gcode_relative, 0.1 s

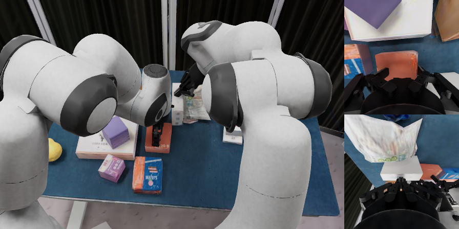R 587 -13 117, -9 58 -81, -99 -14 1, 1. L 457 40 29, -1 0 -100, 100 3 -1, 85. Camera -150 -105 1007, 58 9 -81, 15 -99 -1

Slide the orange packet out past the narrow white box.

T1 G91 G1 X0.0 Y0.0 Z0.0 A0.0 B0.0 C0.0 S0.6
T2 G91 G1 X-1.2 Y-1.1 Z0.0 A-0.2 B-0.3 C0.5 S84.8
